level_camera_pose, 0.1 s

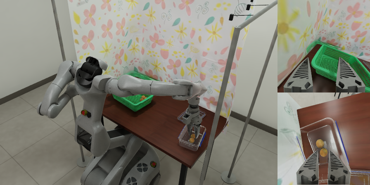R 381 1207 1237, 10 99 -10, -67 14 73, 42. L -223 1088 1691, 59 38 71, 81 -30 -50, 119. Camera 1237, 0 56 83, 100 0 0
R595802559510599490433514573042 L444772673559538571581470450119

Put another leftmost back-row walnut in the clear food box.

R595802559510599490433514573047
